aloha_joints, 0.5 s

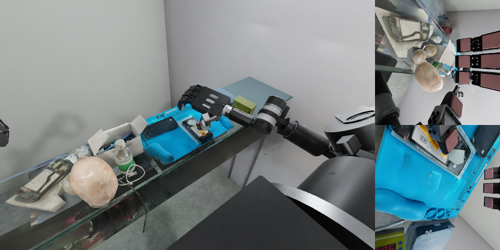R joints 128 -32 -117 -105 32 20 11, 610 -459 50, 40 71 -58, 87 -49 0, 100, tips -31 88 164, 22 193 214, 18 219 189, 19 239 159. L joints 7 52 146 82 23 25 41, 588 174 282, -59 -78 19, -74 62 26, 40, tips -21 -99 156, -32 -139 155, -37 -159 131, -36 -177 103. Torso joints 166. Base. Head -36 41. Camera 96 -37 595, 61 -43 -66, -58 -82 0
[0.123, 0.903, 2.542, 1.427, 0.398, 0.445, 0.712, 0.33, -0.021, -0.099, 0.156, -0.032, -0.139, 0.155, -0.037, -0.159, 0.131, -0.036, -0.177, 0.103, 2.235, -0.566, -2.041, -1.838, 0.565, 0.349, 0.190, 0.85, -0.031, 0.088, 0.164, 0.022, 0.193, 0.214, 0.018, 0.219, 0.189, 0.019, 0.239, 0.159, 0.166, 0.000, 0.000, 0.000, -0.631, 0.722]

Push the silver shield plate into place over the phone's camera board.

[0.123, 0.903, 2.542, 1.427, 0.398, 0.445, 0.712, 0.32, -0.020, -0.099, 0.156, -0.032, -0.139, 0.155, -0.037, -0.160, 0.131, -0.036, -0.177, 0.103, 2.257, -0.572, -2.058, -1.823, 0.572, 0.348, 0.183, 0.85, -0.031, 0.088, 0.164, 0.022, 0.194, 0.214, 0.019, 0.219, 0.189, 0.019, 0.239, 0.159, 0.166, 0.000, 0.000, 0.000, -0.632, 0.722]
